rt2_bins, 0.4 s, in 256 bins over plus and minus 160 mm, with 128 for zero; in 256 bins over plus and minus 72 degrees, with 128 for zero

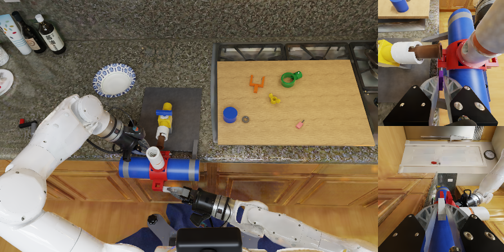R 276 126 64, 34 94 1, -1 0 100, 14. L 413 205 85, -3 -49 -87, -100 6 0, 10. Camera -12 0 1031, 49 6 -87, 0 -100 -7

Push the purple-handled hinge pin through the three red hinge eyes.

0 128 128 128 128 128 128 255 128 129 128 129 128 128 189
